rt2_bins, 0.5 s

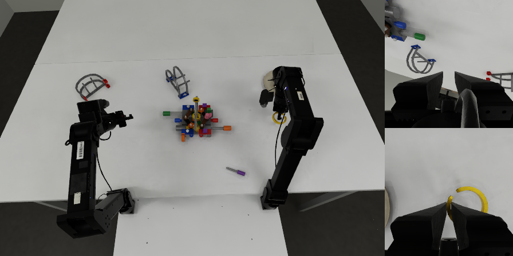R 369 -392 61, -4 -25 -97, -94 34 -5, 7. L 297 288 175, 67 -23 -71, 2 96 -29, 20. Camera -170 9 908, 49 0 -87, -3 -100 -2

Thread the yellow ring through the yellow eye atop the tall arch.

0 153 175 144 168 97 121 255 168 89 137 77 109 112 196
